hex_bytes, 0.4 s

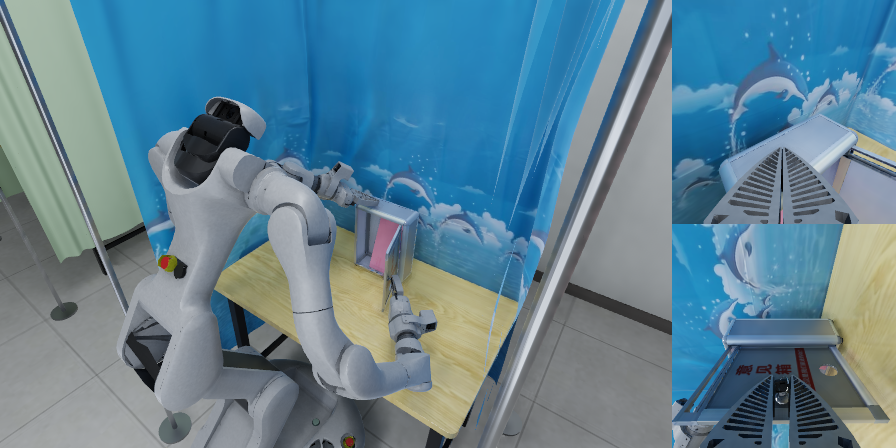R 193 904 988, -2 2 100, 0 100 -2, 20. L 140 749 1232, 85 45 27, 29 1 -96, 0. Camera 1050, 0 56 83, 100 0 0

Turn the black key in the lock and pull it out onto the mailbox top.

53F80293B81A90E804FFF801802801800800800FFF
